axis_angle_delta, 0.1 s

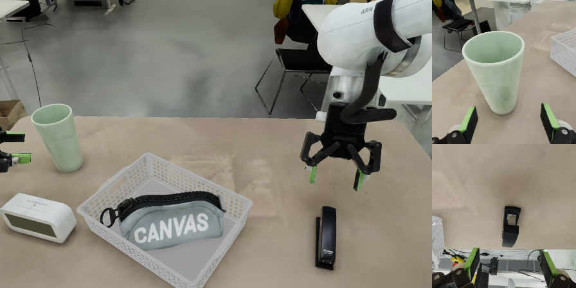R 377 -236 100, -48 11 -87, -18 -98 -3, 82. L 494 434 100, 49 -77 -40, -84 -54 1, 82. Camera -62 14 569, 77 -1 -63, -1 -100 2

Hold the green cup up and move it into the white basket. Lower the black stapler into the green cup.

right position: -0.8 0.1 0.0; rotation: -0.09 0.79 -0.61 5.8
left position: 1.7 0.6 -0.3; rotation: -0.82 -0.58 0.00 6.4
